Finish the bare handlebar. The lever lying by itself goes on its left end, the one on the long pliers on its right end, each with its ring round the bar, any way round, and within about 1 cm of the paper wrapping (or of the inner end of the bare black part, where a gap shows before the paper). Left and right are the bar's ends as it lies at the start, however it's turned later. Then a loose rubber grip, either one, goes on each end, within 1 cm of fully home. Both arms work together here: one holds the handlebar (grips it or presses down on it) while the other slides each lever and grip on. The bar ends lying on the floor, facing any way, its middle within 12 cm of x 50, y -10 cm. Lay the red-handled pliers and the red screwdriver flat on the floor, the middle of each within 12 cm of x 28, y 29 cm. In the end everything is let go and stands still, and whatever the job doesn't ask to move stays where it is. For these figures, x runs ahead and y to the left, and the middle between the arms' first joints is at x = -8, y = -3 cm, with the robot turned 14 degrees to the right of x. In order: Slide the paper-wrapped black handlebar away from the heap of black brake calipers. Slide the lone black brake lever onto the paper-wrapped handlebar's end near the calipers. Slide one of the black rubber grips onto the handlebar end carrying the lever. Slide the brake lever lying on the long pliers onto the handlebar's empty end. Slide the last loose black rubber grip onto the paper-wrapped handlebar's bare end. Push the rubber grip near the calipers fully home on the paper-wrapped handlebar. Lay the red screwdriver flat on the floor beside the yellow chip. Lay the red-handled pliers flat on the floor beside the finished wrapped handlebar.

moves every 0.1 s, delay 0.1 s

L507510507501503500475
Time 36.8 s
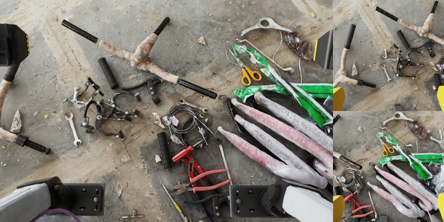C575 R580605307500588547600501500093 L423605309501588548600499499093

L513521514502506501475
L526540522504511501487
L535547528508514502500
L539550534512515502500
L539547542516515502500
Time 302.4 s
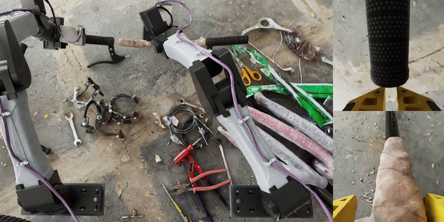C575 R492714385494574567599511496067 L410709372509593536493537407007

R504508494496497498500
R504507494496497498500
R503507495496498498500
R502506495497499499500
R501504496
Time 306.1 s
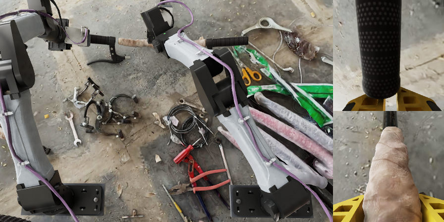C575 R494716383495577563600508498045 L414710371507593535494536407007

L507499502
L507499502
L506499502
L506499501
L506499501
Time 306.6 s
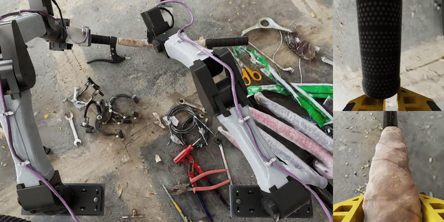C575 R494716383495577563600508498045 L414710371507593536494536407007

L506499501
R499499501501499500523 L500497501500501499532
R499499501501499500523 L494495500500501499532
R498499500501498500521 L486490501500501500517
L478486501
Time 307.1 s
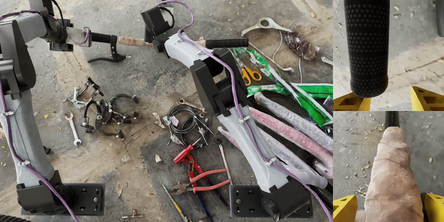C575 R494716383494577564599510497067 L414711371507593535494536407037

R501490491 L479465494501499500500
R503481481500498497500 L482444487501499499500
R507459465499499497500 L500441469499491497500
R504430461 L516440459500484495500
R514423456503498500500 L532456451499477493500
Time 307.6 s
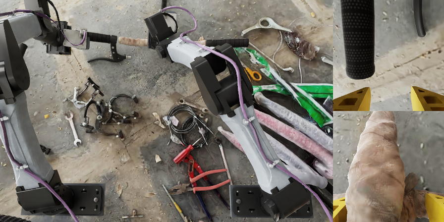C575 R497715375495580560600508497067 L416704362509595531497532405037

R526423461505498501500 L543473450499473492500
R547439469505498501500 L545483453499471492500
R560456473503496500500 L541484457500470493500
R573470478502496499500 L538480463502469495500
R578475479502495499500 L539479466503470496500
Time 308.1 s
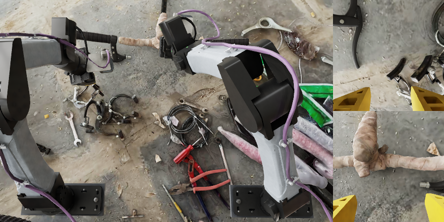C575 R515694356494581559600509499067 L442701330513597519526515405037

R573474478503494499500 L541481465503472496500
R567470477505492500500 L542484463503473496500
R564469477506492500500 L543486462502475496500
R565470477506493500500 L545486463502476496500
R567473476505495499500 L548487466502478496500
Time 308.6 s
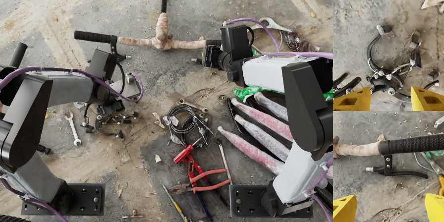C575 R548687345494581559600510497067 L464700305513598514545506411037

R567475474505495498500 L551488468502480497500
R564478472504496498500 L554489468502481497500
R560480472504496498500 L555490467502482497500
R543484477503495498500 L551491462502482497500
R527489481502494498500 L548492459501482498500
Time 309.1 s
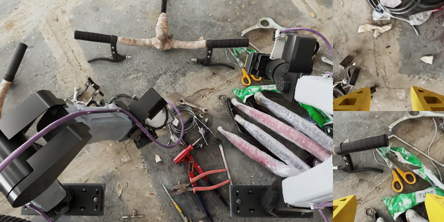C575 R575680337498578562599510491067 L486700284514599509551501414037

R508495486500493498500 L549498461501481499500
R498499488499493499500 L553505465501481499500
R495500489499494499500 L547526489502482500500
R495500489498495499500 L539544509503484500500
R496500489499495499500 L527542526505486499500
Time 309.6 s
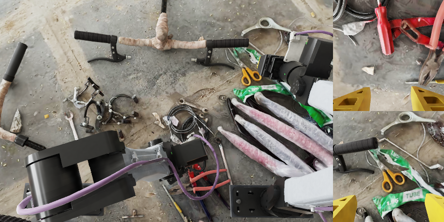C575 R580678335497577564599509494067 L506707262512599505558497418038

R496499490499496499500 L524529531507489496500
R497499491499497499500 L523507530508493493500
R499500495 L522496529508494493500
R499501497 L516493527508495495500
R500502498 L512493525507495497500
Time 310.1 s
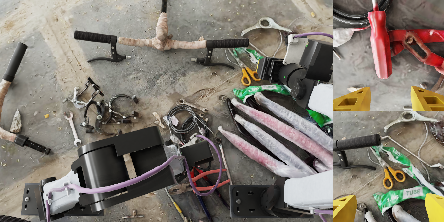C575 R579678333496577564600508498067 L510718263511599506563498422038

R500501498 L510494524507495497500
L510494524506496497500
L507495520505496498500
L504497513504498499500
L502498505
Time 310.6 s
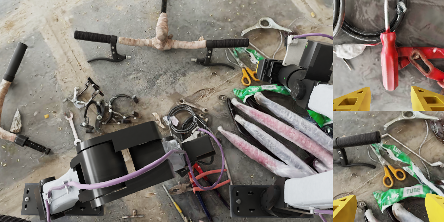C575 R579678333495577563600508498067 L512717269513599511566499425038

hold
hold
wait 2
L500504498499500499500
L500509497499499499500
L500514497
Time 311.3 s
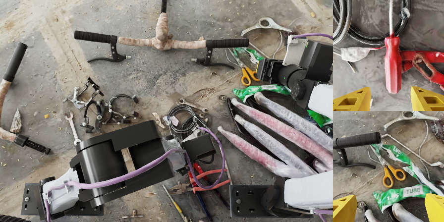C575 R579678333495577563600508498067 L513717270514598513567501425038

L499517497
L499517498
L502514500
L504510500
L504509500
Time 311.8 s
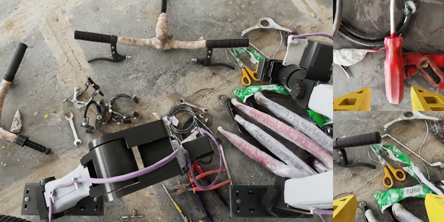C575 R579678333495577563600508498067 L512723270513598513567501426038

L503509500
L502510499
L502510499
L503510500
L503509500
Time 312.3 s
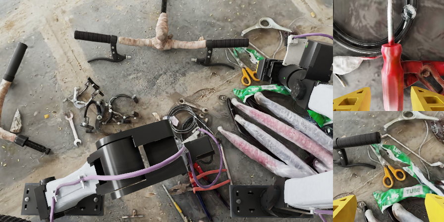C575 R579678333495577563600508498067 L513725270513598513567501426038

L501506500
L499504499
L499503498
L499503498
L498503498
L498503498
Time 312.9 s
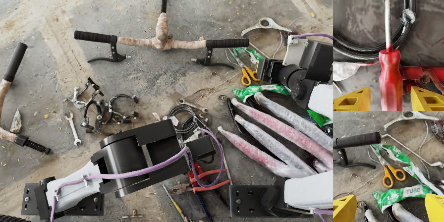C575 R579678333495577563600508498067 L514726270514598513567501426038

L499502499
L499502499
hold
hold
hold
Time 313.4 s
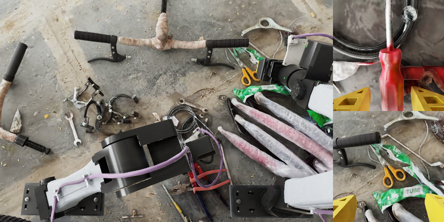C575 R579678333495577563600508498067 L514727270513598513567501426038

hold
L500500500499499500463
L500500500500499500463
L500500499500500500479
L500500500500500500479
L500500500500500500479
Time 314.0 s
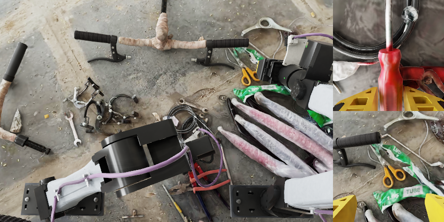C575 R579678333495577563600508498067 L514727270513598512568500426022

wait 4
L499497499
L498494498
L490491490
L481488482
L473482474
L473475471
L486448480501500497490
L498424490501500495490
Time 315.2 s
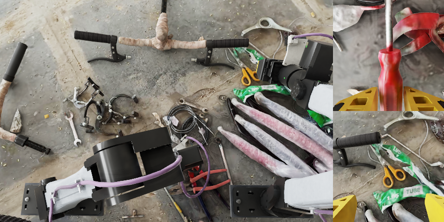C575 R579678333495577563600508498067 L502724262509599510568502426022

L492424517501499495490
L473440535500498499490
L442474549498495506490
L426495551497495511490
L425500546496495508490
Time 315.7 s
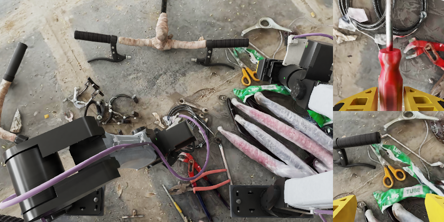C575 R579678333495577563600508498067 L495703279515598515577498436022

L432496544498494504490
L433493540499492501490
L432492536500491500490
L429492528500490500490
L427492522500489500490
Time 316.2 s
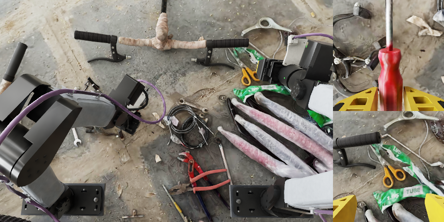C575 R579678333495577563600508498067 L464704299508599515591499458022

L425492513501488500490
L424492508501488500490
L424493498501488500490
L425493493502488499490
L427493483502489499490
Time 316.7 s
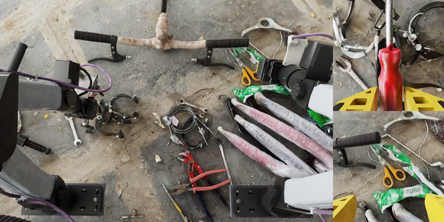C575 R579678333495577563600508498067 L433703304503599516599500485022

L428492478503490500490
L437500471504494501490
L444507467504498501490
L467526476504503501490
L485543489504507500490
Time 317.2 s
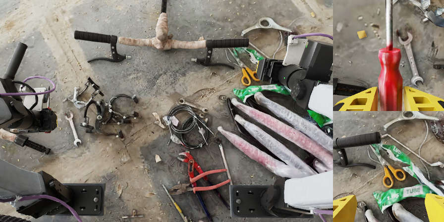C575 R579678333495577563600508498067 L403705293499599516600500510022

L501550499503509500490
L504545504505508501490
L499529511507506503490
L496520514508505503490
L496513514507505503490
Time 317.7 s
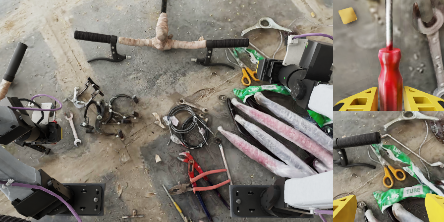C575 R579678333495577563600508498067 L403725288501599514600498507022

L497511513506505502490
L499508510505505502490
L500506507504504501490
L501502506503504500490
L502501506503504500490
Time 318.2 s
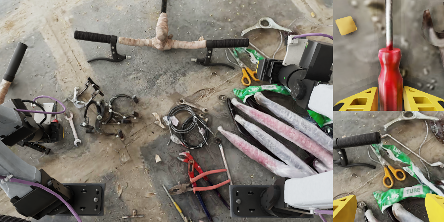C575 R579678333495577563600508498067 L402729289500599517600499506022

L502501506503504500490
L501501505503504500490
L501501505503504500490
L502501506503504500490
L502501506503504500490
L501501506503504500490
L501501502501502500525
L500501499500500500525
L500493498500500500521
L501485496
L501467493
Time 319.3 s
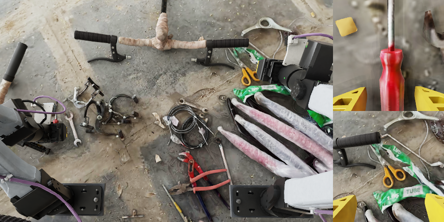C575 R579678333495577563600508498067 L401729290499598518600499507046

L501450492
L506431492499502500500
L514424489497505498500
L540444502496513498500
L565469513495520498500
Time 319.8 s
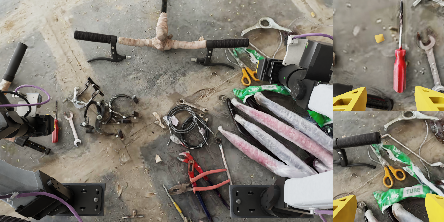C575 R579678333495577563600508498067 L398703295493596527600506506046

L588495514493527497500
L587501512494526498500
L580499509498524500500
L579499506500524501500
L579498499501524501500
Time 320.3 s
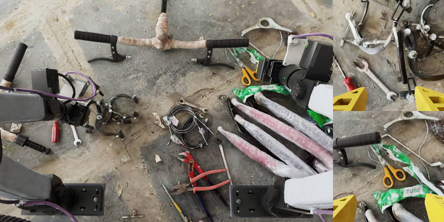C575 R579678333495577563600508498067 L432702302506597524594502466046

L578498494502524501500
L577498487503524500500
L576498483504524500500
L574497475505524499500
L573496470506524498500
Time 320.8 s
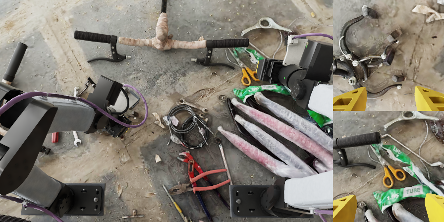C575 R579678333495577563600508498067 L466702295516597519572502431046

L569496463506523497500
L567496458506522496500
L562496452505520495500
L559495448505519493500
L549494440505516492500
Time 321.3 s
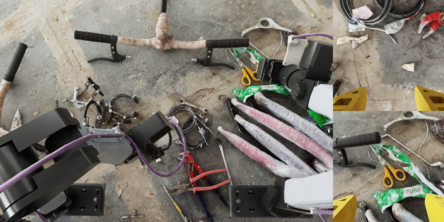C575 R579678333495577563600508498067 L493702275526596514542502409046

L542494435504514490500
L544499439503508489500
L545505447501503488500
L548525471501498490500
L555536492502496490500
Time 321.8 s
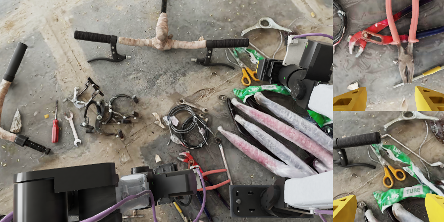C575 R579678333495577563600508498067 L510707246536593507519500402046

L549533507503495491500
L537522509503496491500
L525505507503497492500
L517497506503498493500
L512494505503499494500
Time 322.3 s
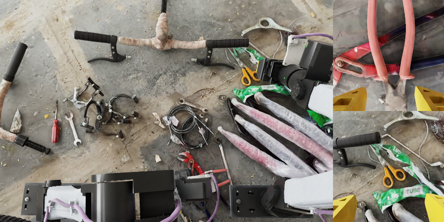C575 R579678333495577563600508498067 L521718246539592508523499403046

L509494505503499496500
L507495505503499497500
L506496505503499497500
L505496504502499497500
L504497503
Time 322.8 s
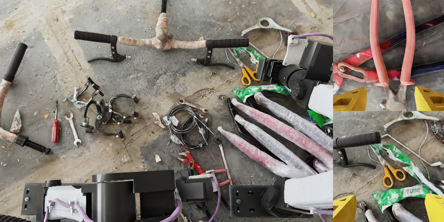C575 R579678333495577563600508498067 L522718247541591510524500403046

L502498501
hold
hold
hold
hold
L501503497499499500520
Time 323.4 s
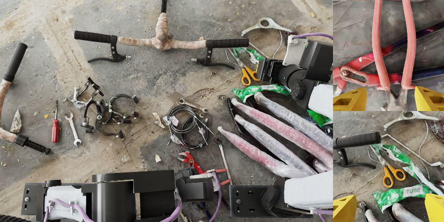C575 R579678333495577563600508498067 L523717247543590511524501403046

L502507495499497500520
L504511496499498500511
L505514497
L506515497
L507514498
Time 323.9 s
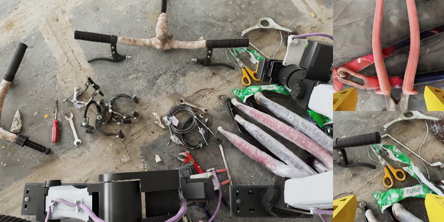C575 R579678333495577563600508498067 L524720248542590512527500404066

L506510498
L506508498
L505508498
L506509498
L505510498
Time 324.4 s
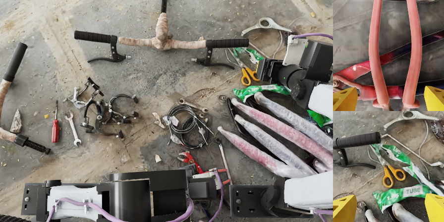C575 R579678333495577563600508498067 L526723248543589512527500404066

L505510497
L505508497
L503507497
L501505497
L500505497
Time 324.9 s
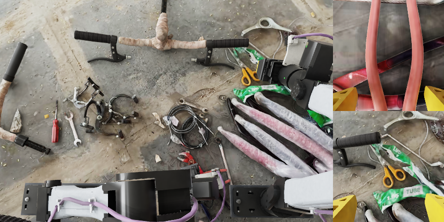C575 R579678333495577563600508498067 L528725248543589512527500404066

L499504497
L499504497
L499504496
L499504497
L500503498
L500501499
hold
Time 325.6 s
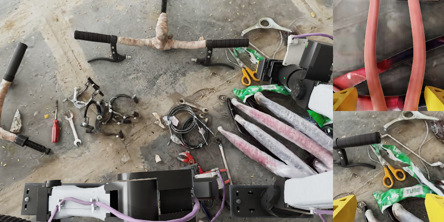C575 R579678333495577563600508498067 L528726248543590512527500404066

hold
hold
L500500499500500500460
L500500499500500500460
L499500500501499500460
L499500501500499500460
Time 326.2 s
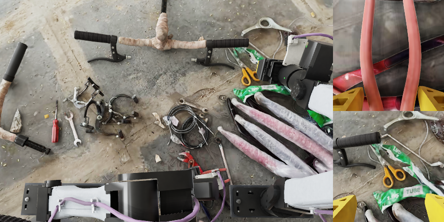C575 R579678333495577563600508498067 L528726248543590511527499404052

L499500501500500500460
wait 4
L498495500
L497489500
L492475500
L487460501
L479437505
L479418509500500496490
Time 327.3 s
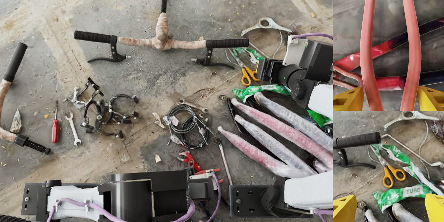C575 R579678333495577563600508498067 L520721247538592511527500404052

L466424520500499495490
L450441528500498497490
L445470545500495501490
L450489558499493504490
L461494566499490502490
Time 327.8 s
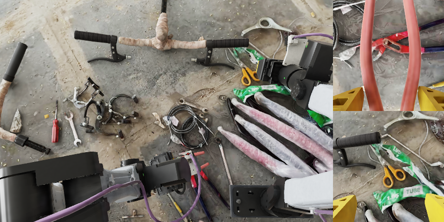C575 R579678333495577563600508498067 L502701263538591517539501408052

L466491568500489498490
L463490563500488497490
L459490560500488496490
L453489555500487496490
L449489552501486496490
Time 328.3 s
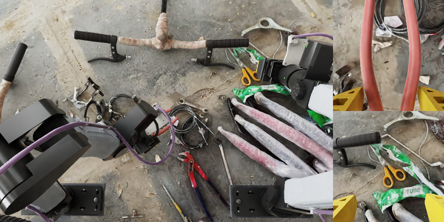C575 R579678333495577563600508498067 L484701289531592526563501422052

L445489546502485496490
L442488543503484496490
L438488537503484495490
L434488533503484496490
L431488525504485496490
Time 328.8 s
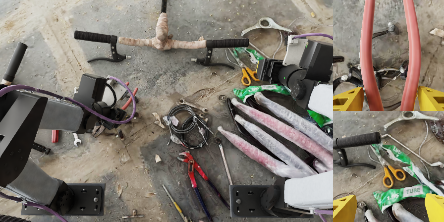C575 R579678333495577563600508498067 L452702306519592535587501451052

L430488521504485496490
L429488512505486496490
L429488507505487496490
L429489498506489497490
L429490492506491497490
